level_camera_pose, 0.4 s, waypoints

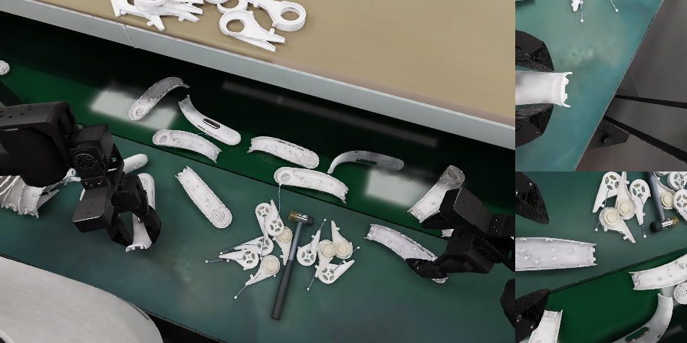R 346 678 126, -28 94 20, 56 0 83, 84. L -255 675 129, 10 87 -49, -98 0 -20, 42. Camera 759, 0 91 40, 100 0 0
R586670281472594520556500583084 L436669282510587451402500480042

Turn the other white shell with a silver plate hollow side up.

R586670281472594520556499583084 L459655264535561429406524475031
